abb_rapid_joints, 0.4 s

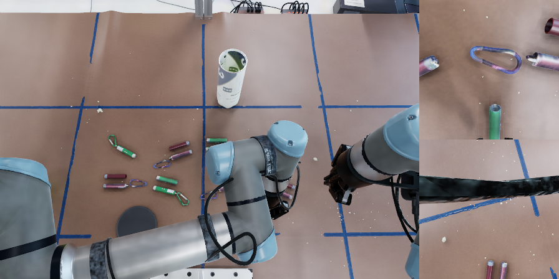R joints 32 -84 131 -97 112 172, 314 -307 171, 0 0 -100, -96 27 0, 7. L joints -18 -161 -57 -85 -125 -62, 242 -150 32, -42 8 -90, -20 -98 0, 28. Camera 186 -20 795, 35 -1 -94, -2 -100 1
T_ROB_R: MoveAbsJ [31.8,-84.2,130.6,-97.2,111.6,171.9], vmax, fine, tool0;
T_ROB_R: g_MoveTo 7.5;
T_ROB_L: MoveAbsJ [-18.2,-161.0,-56.5,-85.4,-125.4,-61.7], vmax, fine, tool0;
T_ROB_L: g_MoveTo 28.3;

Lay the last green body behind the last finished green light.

T_ROB_R: g_MoveTo 0.2;
T_ROB_L: MoveAbsJ [-18.0,-161.2,-54.4,-87.5,-125.3,-62.1], vmax, fine, tool0;
T_ROB_L: g_MoveTo 28.8;
